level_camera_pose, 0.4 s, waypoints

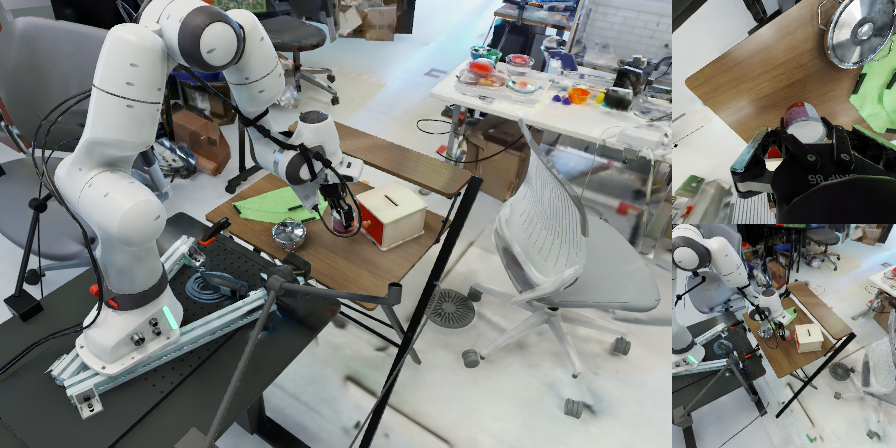R 16 884 1090, 19 98 11, -46 0 89, 65. Camera 975, 0 64 77, 100 0 0
R504721523519598511454500589065

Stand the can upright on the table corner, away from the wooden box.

R503718522520598510454500589025
